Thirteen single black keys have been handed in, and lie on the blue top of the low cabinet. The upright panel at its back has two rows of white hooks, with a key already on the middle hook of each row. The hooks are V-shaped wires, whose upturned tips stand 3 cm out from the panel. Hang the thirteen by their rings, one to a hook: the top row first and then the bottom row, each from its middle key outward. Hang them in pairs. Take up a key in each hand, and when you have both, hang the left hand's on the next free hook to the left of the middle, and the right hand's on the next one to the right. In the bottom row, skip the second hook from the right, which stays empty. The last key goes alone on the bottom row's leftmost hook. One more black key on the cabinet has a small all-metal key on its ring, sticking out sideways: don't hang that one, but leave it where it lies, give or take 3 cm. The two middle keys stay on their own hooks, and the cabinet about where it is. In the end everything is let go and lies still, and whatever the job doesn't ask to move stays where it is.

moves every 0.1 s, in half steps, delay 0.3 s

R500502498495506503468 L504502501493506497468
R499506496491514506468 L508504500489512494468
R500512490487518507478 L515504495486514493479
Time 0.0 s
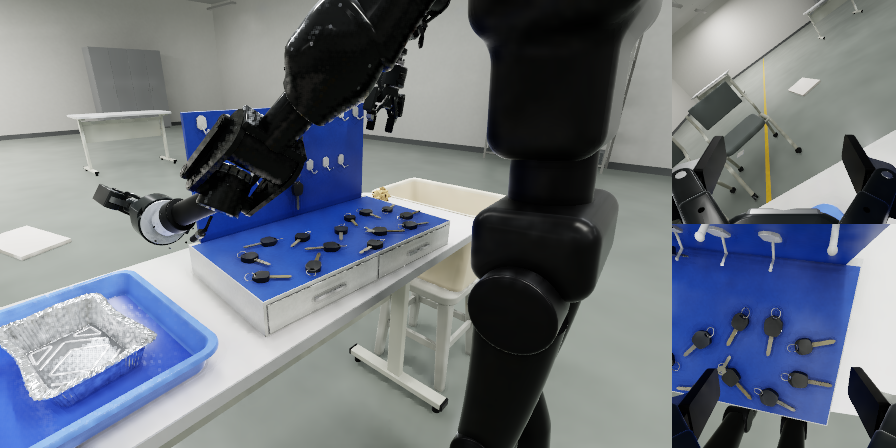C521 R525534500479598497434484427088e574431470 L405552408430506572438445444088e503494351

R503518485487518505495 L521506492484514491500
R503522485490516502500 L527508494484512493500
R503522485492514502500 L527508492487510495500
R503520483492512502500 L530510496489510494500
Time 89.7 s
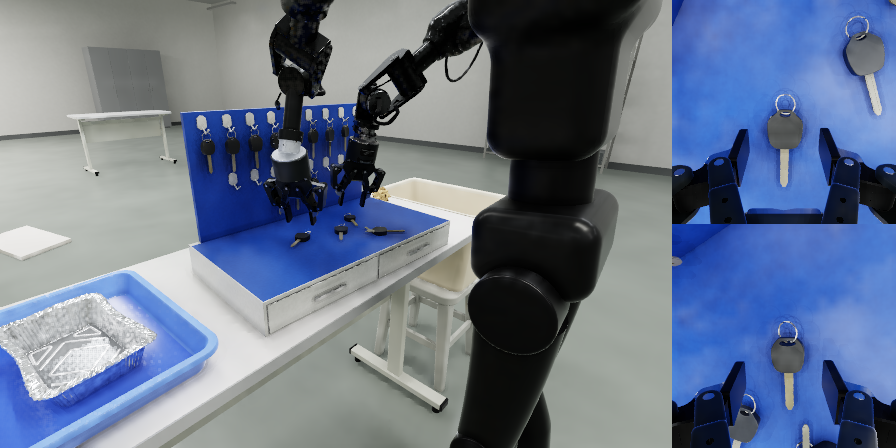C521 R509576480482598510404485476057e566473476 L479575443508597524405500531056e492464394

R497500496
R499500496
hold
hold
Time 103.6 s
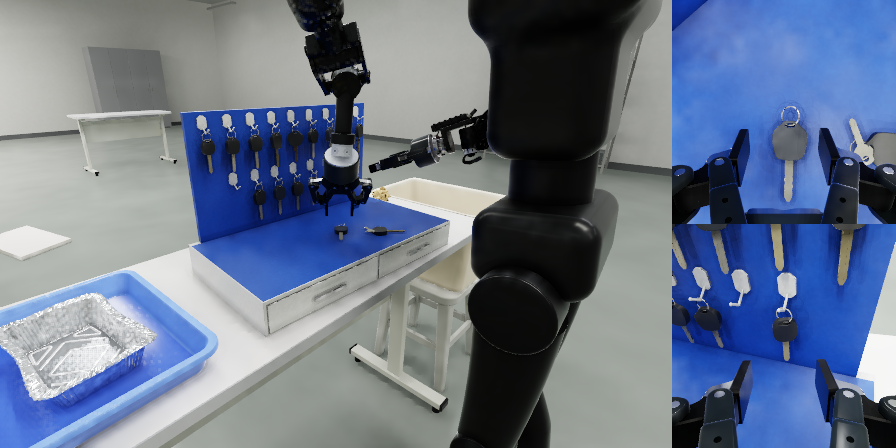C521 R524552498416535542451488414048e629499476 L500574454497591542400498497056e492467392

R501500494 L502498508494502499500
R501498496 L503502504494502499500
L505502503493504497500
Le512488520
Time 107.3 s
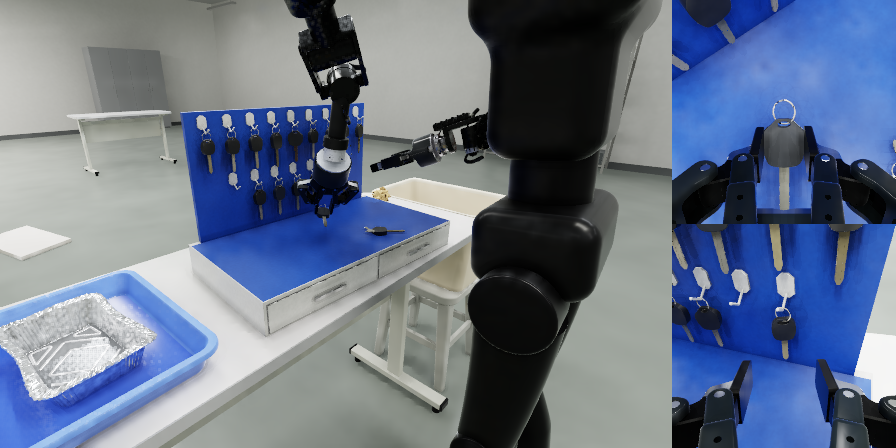C521 R525551498416535543451488414048e631499475 L486571453481581555403491479033e487463386

L444488475516486507490
L445490472513486505490
L438482476520484508490
L444486475516486507490
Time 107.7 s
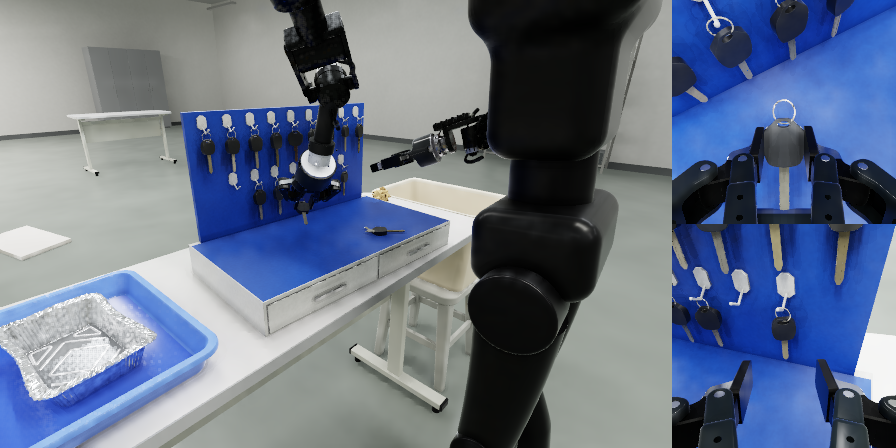C521 R525551498416535543451488414048e631499475 L476568449471573562406489469033e484462377

L446488468516486507490
L441480473522484508490
L453490471515486505490
L460490474515488505490
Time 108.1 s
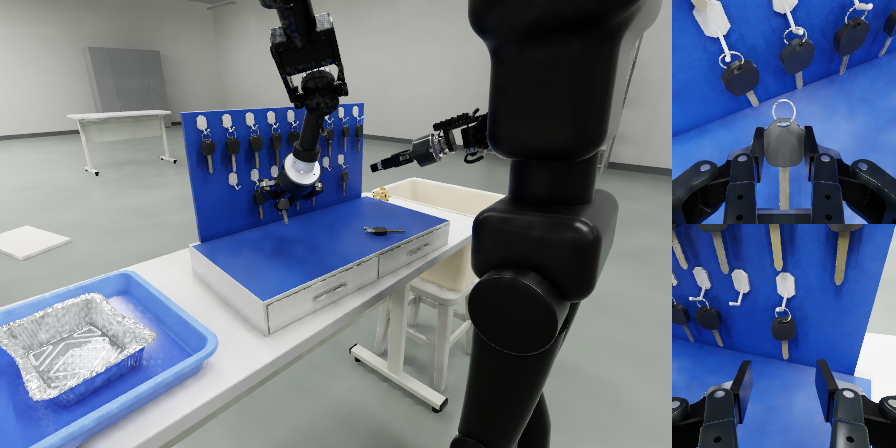C521 R525551498416535543451488414048e631499475 L465564447462562569409489460033e482463369

L461486481518488509490
L461488477516486507490
L478496484509490502490
L479494486511492504490
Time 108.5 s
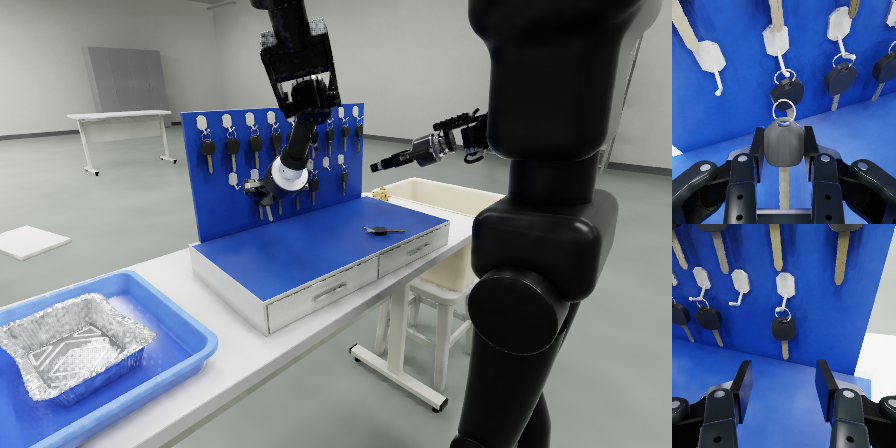C521 R525551498416535543451488414048e631499475 L456560443453550573414491451033e482464363

L480490490513492505490
L479494486511490506490
L483494489511492504490
L488496490511494504490
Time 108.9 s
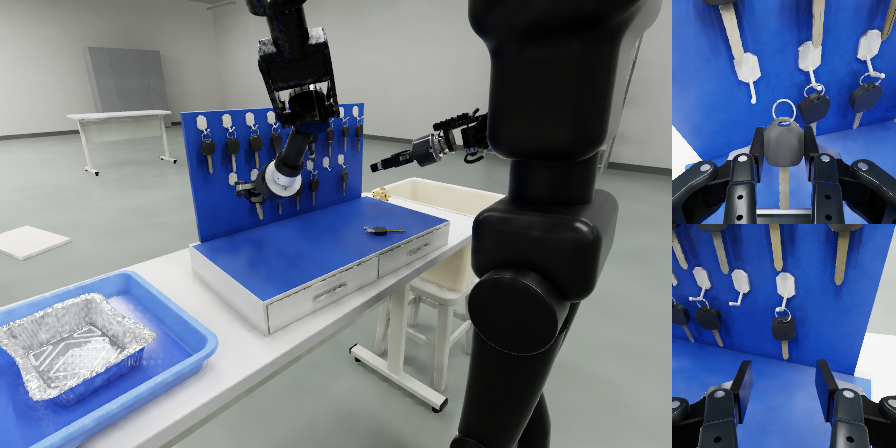C521 R525551498416535543451488414048e631499475 L452559441448541574417493445033e482466360

L486492493516492507490
L486490493522488508490
L495498495515492503490
L501506494e508516488
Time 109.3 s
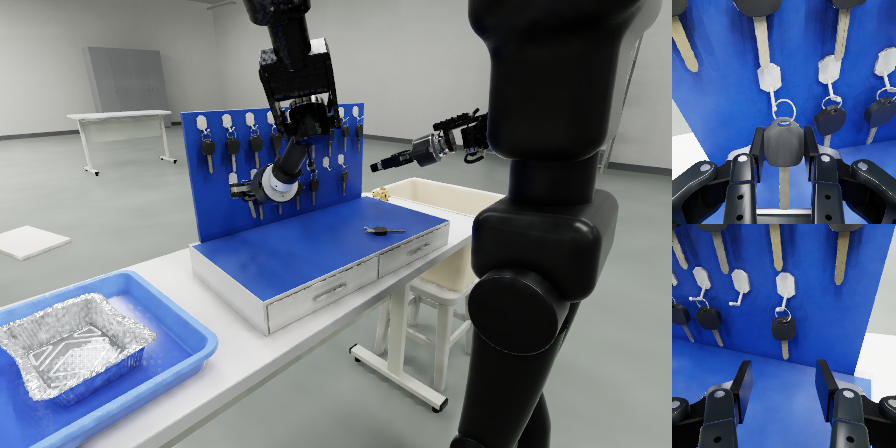C521 R525551498416535543451488414048e631499475 L449556439442531575420495441033e483469359

Le504508491
L500506492
L501506494
L499502496
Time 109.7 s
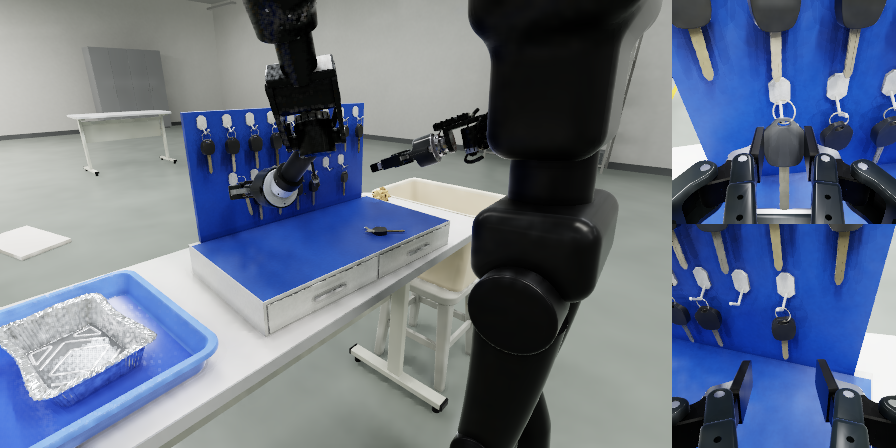C521 R525551498416535543451488414048e631499475 L448555440440525576422498438033e485473357

hold
hold
hold
hold
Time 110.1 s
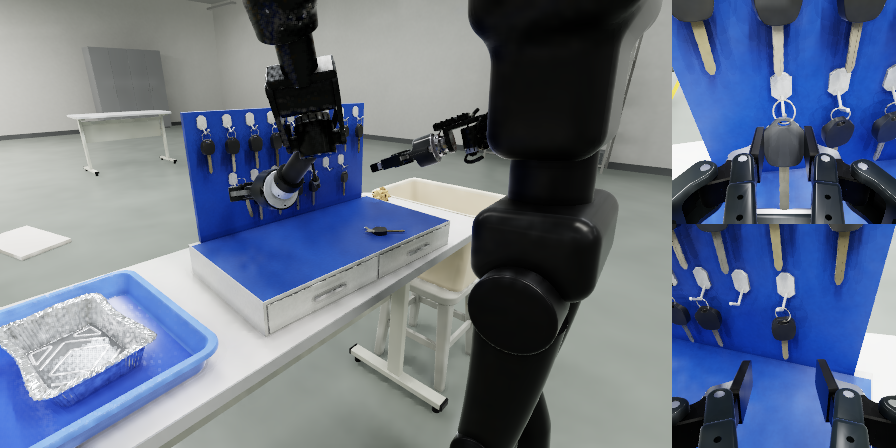C521 R525551498416535543451488414048e631499475 L448556439439526575422497438033e485473357

hold
L498502502
L497506507
L496508511
L497510513
L495512513e510518500
L497512515e512520500
L498516509
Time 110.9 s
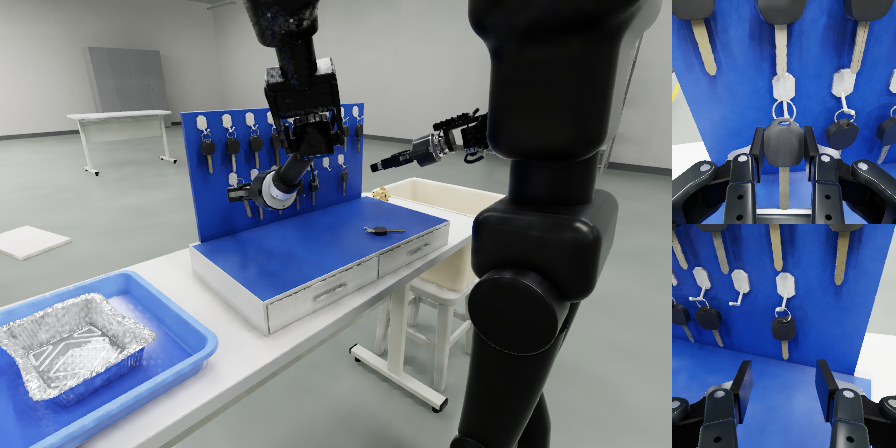C521 R525551498416535543451488414048e631499475 L447557440439526575422498437033e486474358

L494514511
L492508512
L496508509
L497506507
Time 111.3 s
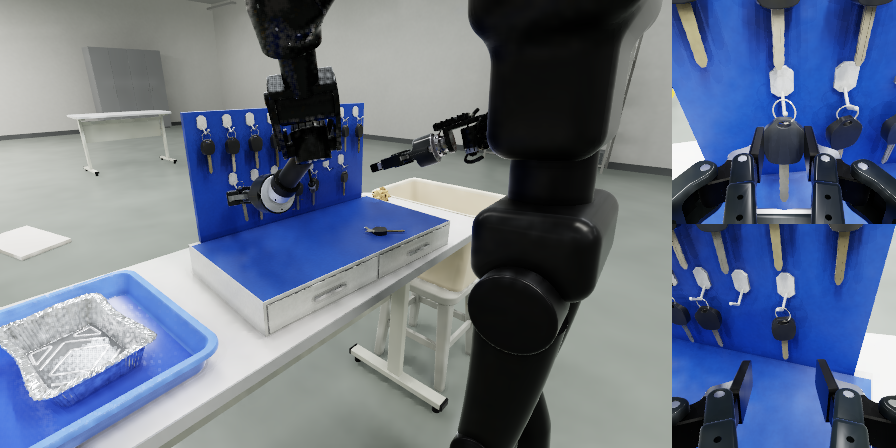C521 R525551498416535543451488414048e631499475 L446560442439526575422497437033e487477358

L499506504
L501504504500500500514
L502502502500500500509
L500500502500500500506
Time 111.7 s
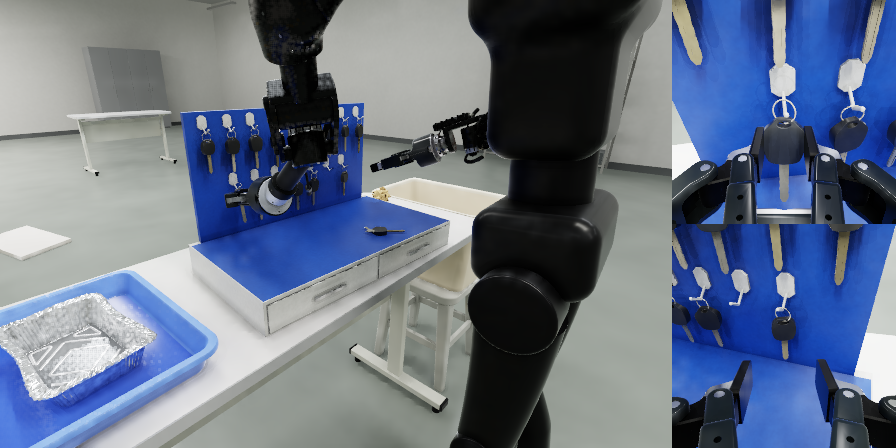C521 R525551498416535543451488414048e631499475 L445561443439526575422497437033e488478360

hold
hold
hold
L513496485
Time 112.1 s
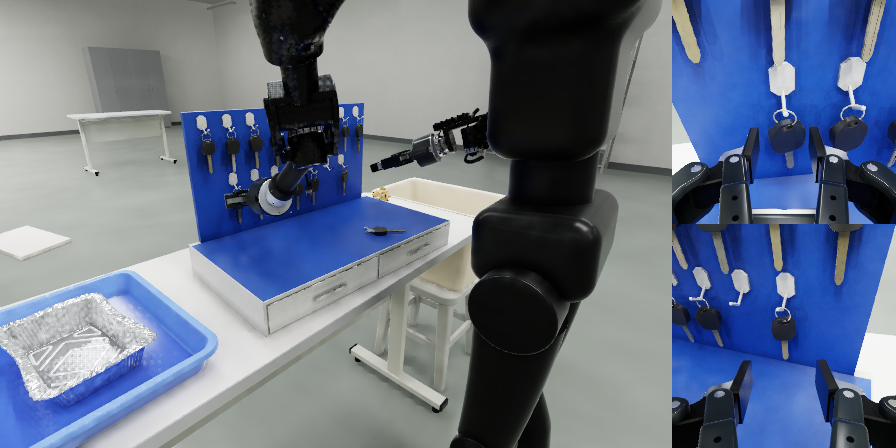C521 R525551498416535543451488414048e631499475 L445561443439526575422497437041e488479360

L525490470
L534486458500502498507e498490449
L533482461502504498507e500492443
L528492457501502496505
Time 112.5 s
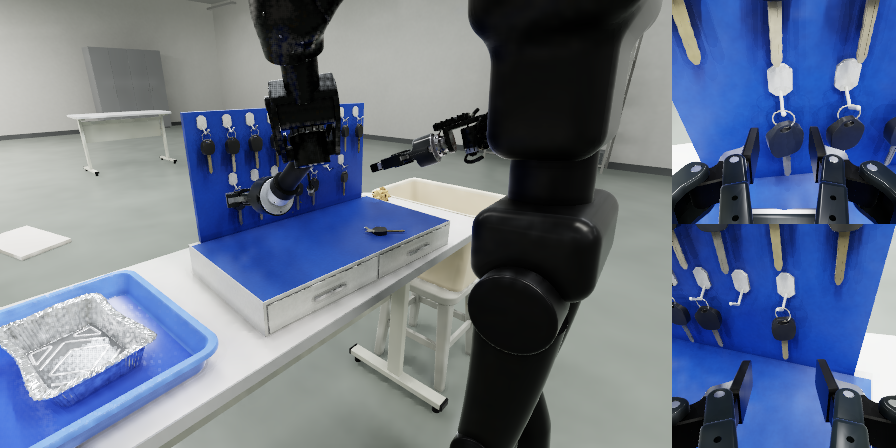C521 R525551498416535543451488414048e631499475 L447560441439525575422497438041e488478357

L518496468
L516492478
L515492483500502498500
L515494485e509502465
